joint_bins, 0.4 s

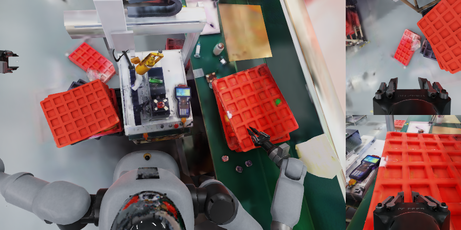R joints -135 43 89 98 41 -12 -53, 279 -565 168, 72 28 -64, 36 -93 0, 18. L joints 18 -20 4 -67 22 -18 73, 591 606 248, 47 0 -88, -87 17 -46, 48. Camera 156 4 1161, 19 -14 -97, -2 -99 13

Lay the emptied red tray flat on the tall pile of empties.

128 128 128 128 128 128 128 0 128 128 128 128 128 128 128 121
